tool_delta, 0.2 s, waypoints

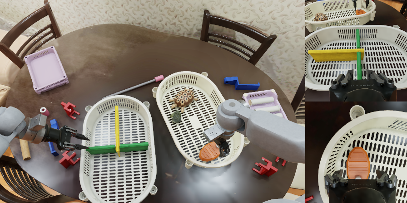R 259 974 372, 0 100 1, -51 -1 86, 87. L -260 896 360, 69 72 6, 9 0 -100, 33. Camera 1026, 0 85 53, 100 0 0

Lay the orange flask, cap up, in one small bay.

R500498525501500500501 L500500500500500500501
